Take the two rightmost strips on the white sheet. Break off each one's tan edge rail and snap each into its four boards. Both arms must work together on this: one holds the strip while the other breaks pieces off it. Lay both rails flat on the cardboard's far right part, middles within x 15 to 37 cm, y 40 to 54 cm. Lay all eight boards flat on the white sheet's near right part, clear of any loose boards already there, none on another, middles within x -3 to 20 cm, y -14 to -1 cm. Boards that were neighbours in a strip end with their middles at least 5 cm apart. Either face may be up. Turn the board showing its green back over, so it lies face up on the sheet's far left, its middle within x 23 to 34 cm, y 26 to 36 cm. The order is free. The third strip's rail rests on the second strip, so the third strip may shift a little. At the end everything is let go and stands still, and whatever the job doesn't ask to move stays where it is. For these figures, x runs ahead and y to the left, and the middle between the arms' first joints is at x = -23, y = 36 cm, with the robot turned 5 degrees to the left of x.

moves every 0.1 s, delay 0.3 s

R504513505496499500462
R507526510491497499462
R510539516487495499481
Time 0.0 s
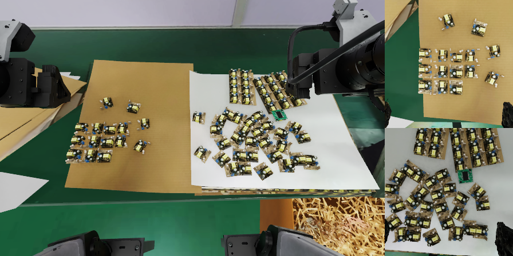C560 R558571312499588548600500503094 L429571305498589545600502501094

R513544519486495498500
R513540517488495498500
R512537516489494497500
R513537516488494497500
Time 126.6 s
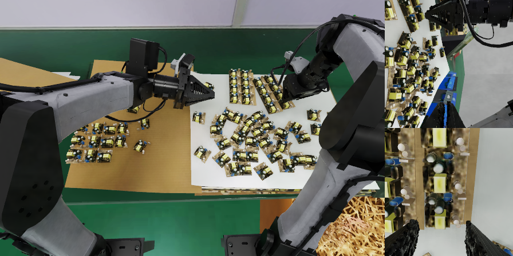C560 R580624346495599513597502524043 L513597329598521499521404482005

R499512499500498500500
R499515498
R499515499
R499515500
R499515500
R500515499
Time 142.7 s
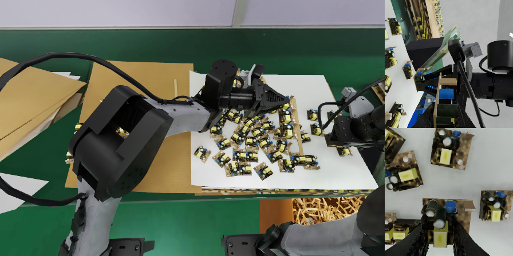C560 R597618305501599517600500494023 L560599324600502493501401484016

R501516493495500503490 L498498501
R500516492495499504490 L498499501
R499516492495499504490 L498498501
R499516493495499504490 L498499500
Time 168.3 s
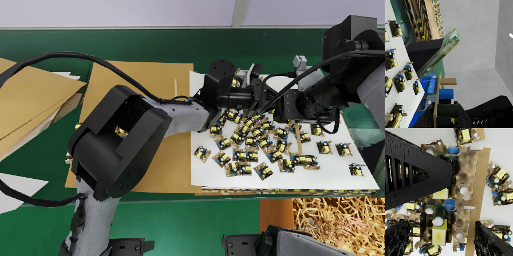C560 R559601313499595530600502495058 L560599324600502494501402483016

hold
R501499500500500499460
R500499500500500499460
R500499500500500500461
R502499500500500499477
R501499500500500499478
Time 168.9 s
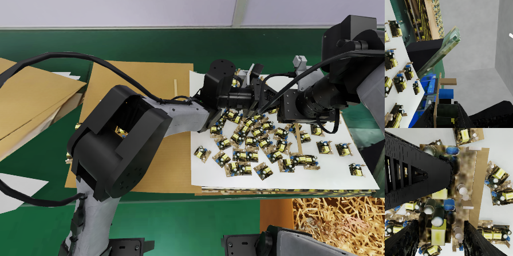C560 R559601313500595530600502495031 L560599324600502494501402483016

R501499500500500499478
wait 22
L496500500500500500540
L493501500500500500540
L478502499499500500540
R496500500501499503490 L465500499500499499524
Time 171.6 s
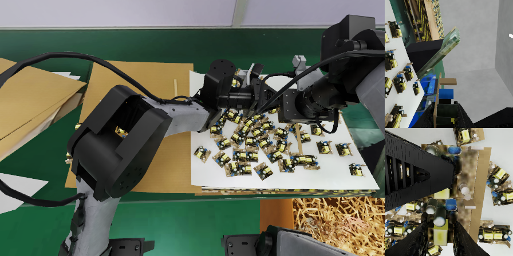C560 R559601313500595530600502494023 L560598324600502494501402482016

R495500500501499504490 L469493499502500498517
R495500500501499504490 L481481484505495495506
R496500500501499504490 L493476467507492493500
R496500500500499503490 L497478462507490493500
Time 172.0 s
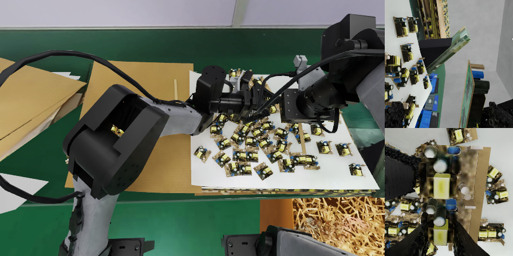C560 R560601313504595529600498494023 L553606325600506496505401488074

R495500500500499503490 L504479463508487492500
R495500500501499503490 L506481467508483492500
R496501500500499504490 L505482469507481492500
R495501500500499504490 L510480470507479491500
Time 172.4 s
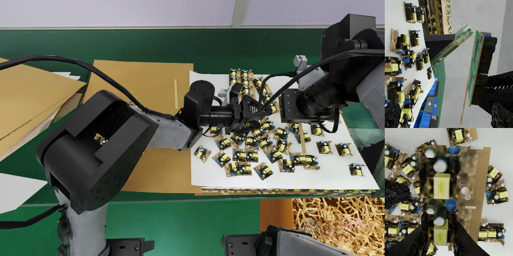C560 R560601313504595530600498494023 L548608315600506501506401489077

R495501500500499504490 L513478473507478490500
R495501500500499503490 L511476482506480490500
R496501500500499503490 L515473498506484491500
R496501500500499503490 L517473512505487492500
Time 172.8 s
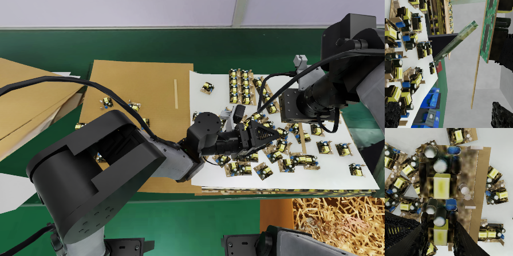C560 R560601313504595530600498494023 L550611302599506511507401488077

R495501500500499504490 L520473516504490493500
R495501500500499504490 L520476515503492494500
R495501500500499504490 L519488510501495497500
R496501500500499503490 L517500507499496499500
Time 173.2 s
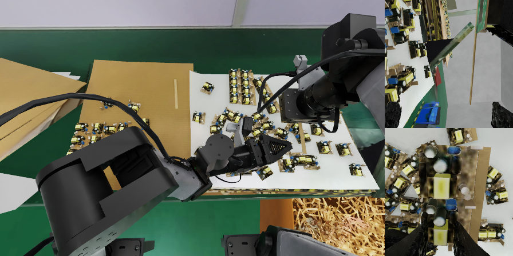C560 R560601313504595530600498494023 L556609296597501523505401484077

R496501500500499503490 L516505507498497501500
R496501500500499503490 L514505506498497501500
R496501500500500503490 L514503505498497501500
R496501500500500503490 L515502505
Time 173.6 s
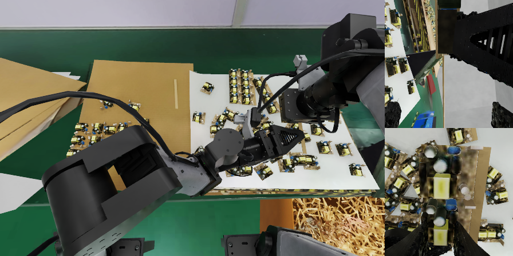C560 R560601313504595530600498494023 L560603299596495526500402481077

R496501500500500503490 L515503505
R496501500500500503490 L512504504
R496501500500500503490 L509504503
R496501500500500503490 L507504503
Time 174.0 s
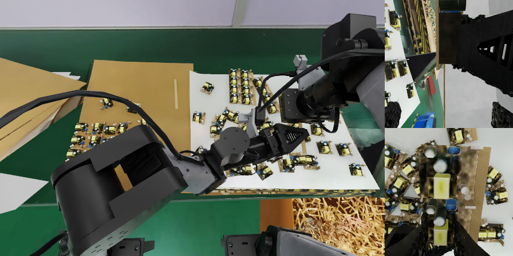C560 R560601313504595530600498494023 L563603300596495527500402481077

R497501500 L507503502
R498501499 L507503502
R498501499 L507503502
L507503502
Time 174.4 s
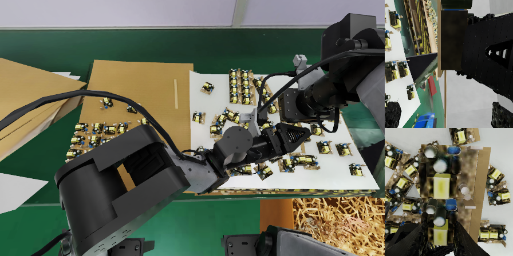C560 R560601314502595530600499494023 L564603301596496528501402482077

L507503502
L507503502
L505502502
L502501501
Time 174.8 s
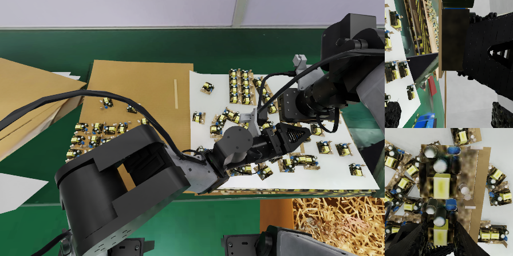C560 R559601314502595530600500495023 L565603301596496528501402482077

hold
hold
hold
L500499500501500500460
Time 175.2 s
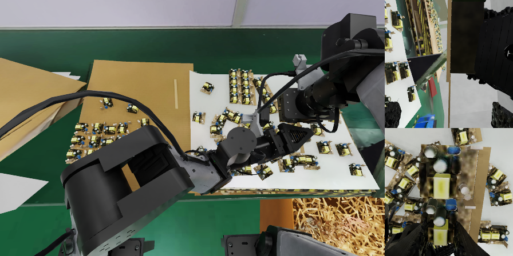C560 R559601314501595530600500495023 L566604301596497529502402483077

L500499500500500500460
L500499500501501500460
L500500500501501500462
L500499500501501500472
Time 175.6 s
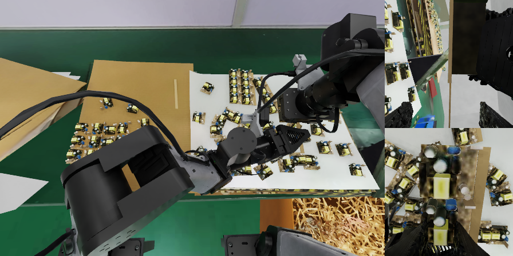C560 R559601314501595530600501495023 L566604301596497529502402483058

hold
hold
hold
hold
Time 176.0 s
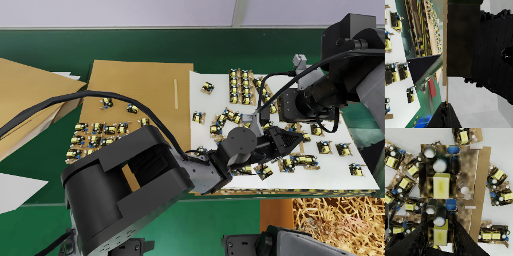C560 R559601314501595530600501495023 L566604301595496529501402482002

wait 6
R500502498505500500490
R500503496511500500490
R500502494518499499490
R499498493523499499490 L500496500
R497494492524498500490 L499495502
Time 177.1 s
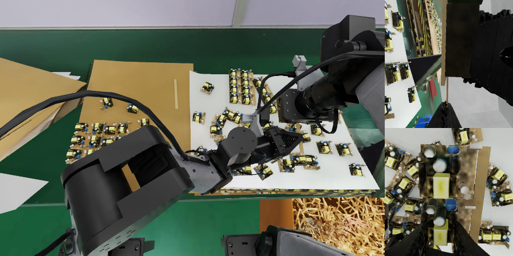C560 R559601314501595530600501494023 L566604301596497529502402483001

R495489493524497500490 L498495504500498498499
R502474495517498500490 L498493505501497497499
R508466493508498499490 L498492505501497497499
R511464495503498499490 L498492505501497497499
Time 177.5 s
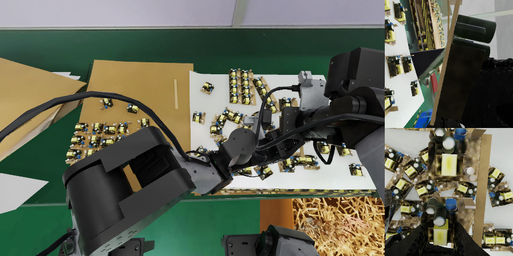C560 R559603308504586550600500492023 L567606299597499526504402483002

R522472502499498498490 L498492505501497497499
R532487507494499498490 L498492505501497497499
R539499510490499498490 L498492505501497497499
R540502511490498498490 L498492505501497497499
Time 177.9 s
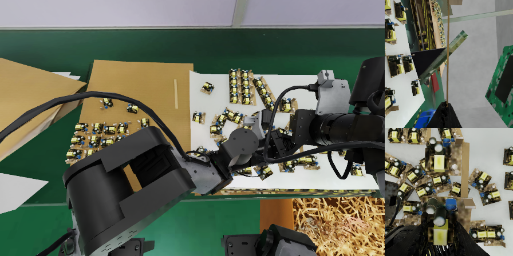C560 R562595305504582558599502490023 L567606299597499526504402483002

R540502511491498497490 L498492504501498497499
R541499512492498497490 L499493503501499497499
R540506512491498497490 L499493502
R541512511490499497490 L499494502
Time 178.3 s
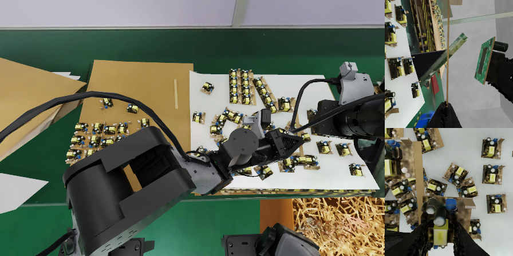C560 R575596307506589546599501485023 L567606300596499527504402483002

R540516509490500496490 L499494502
R542519509489501495490 L499494502
R543520508489501494490 L499495502
R543522508489501494490 L499495502
